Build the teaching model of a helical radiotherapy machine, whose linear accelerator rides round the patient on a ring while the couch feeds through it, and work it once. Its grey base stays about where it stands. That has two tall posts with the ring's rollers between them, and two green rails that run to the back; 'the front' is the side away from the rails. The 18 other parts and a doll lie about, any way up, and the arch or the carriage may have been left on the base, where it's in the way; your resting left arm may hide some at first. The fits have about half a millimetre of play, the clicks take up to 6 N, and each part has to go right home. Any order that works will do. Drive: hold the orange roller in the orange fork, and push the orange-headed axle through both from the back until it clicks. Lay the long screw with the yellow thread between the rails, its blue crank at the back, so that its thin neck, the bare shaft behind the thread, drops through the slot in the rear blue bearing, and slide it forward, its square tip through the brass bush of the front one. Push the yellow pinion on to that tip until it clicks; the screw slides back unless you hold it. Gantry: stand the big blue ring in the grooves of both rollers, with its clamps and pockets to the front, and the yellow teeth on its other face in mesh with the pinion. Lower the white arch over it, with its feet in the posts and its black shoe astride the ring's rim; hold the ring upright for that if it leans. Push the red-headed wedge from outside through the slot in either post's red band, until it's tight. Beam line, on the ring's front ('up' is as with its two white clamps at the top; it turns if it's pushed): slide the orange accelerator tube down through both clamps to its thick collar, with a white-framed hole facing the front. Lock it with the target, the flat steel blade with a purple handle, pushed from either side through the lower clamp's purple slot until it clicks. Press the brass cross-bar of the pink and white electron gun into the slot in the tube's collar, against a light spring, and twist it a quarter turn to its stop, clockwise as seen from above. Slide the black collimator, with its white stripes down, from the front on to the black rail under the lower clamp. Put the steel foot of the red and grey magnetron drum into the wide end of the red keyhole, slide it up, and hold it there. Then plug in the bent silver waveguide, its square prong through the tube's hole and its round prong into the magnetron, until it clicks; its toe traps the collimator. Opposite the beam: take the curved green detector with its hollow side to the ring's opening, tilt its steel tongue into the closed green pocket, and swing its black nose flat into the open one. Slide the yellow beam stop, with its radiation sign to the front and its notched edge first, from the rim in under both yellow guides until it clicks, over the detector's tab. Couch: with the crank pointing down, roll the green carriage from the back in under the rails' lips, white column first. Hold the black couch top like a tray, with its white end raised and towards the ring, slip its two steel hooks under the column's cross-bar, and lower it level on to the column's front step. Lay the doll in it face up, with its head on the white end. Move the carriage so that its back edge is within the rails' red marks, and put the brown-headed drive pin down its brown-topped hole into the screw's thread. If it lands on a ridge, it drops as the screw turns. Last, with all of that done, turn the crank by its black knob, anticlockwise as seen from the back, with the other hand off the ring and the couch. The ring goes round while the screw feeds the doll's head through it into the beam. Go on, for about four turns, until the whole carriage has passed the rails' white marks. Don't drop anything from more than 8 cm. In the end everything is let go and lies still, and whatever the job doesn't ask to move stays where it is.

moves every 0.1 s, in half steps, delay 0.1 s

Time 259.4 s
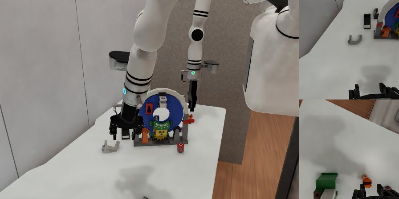C521 R551608500498600500507500400030e559471500 L484584396479592533596514522048e520459351

R499540496
R503538497
R504530499
R500522500
R500512500500500500470
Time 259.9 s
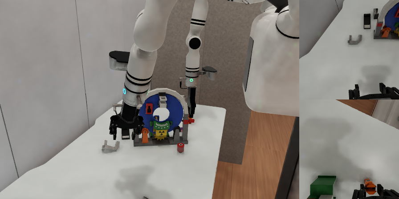C521 R551616500500600501508501400030e557478499 L484584396479592533596514522048e520459351

R499506498500500500470
R498502499501500502479
R498502499501500502480
R498502499500500500480
R498482499
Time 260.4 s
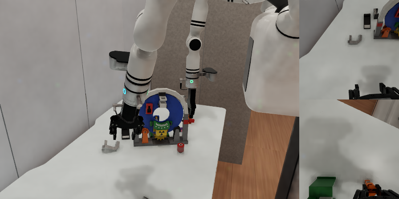C521 R551617500500600501508501400022e557479499 L484584396479592533596514522048e520459351

R498462499
R498440501
R496428501
R496454501
R495482504
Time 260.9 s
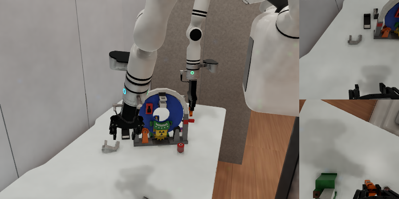C521 R551606499501600501508501400022e559470498 L484584396479592533596514522048e520459351

hold
hold
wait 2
R498470494500492500490
R493442490500484500490
R480426481501472502490
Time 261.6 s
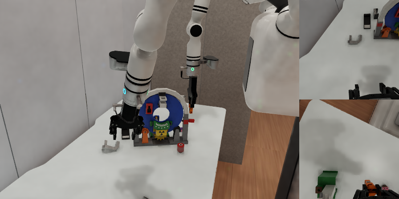C521 R551602499501600501511501401022e561465498 L484584396479592533596514522048e520459351

R474424474499464504490
R472426466499462502490
R469428465501464502490
R464432460501464502490
R461434459501462502490
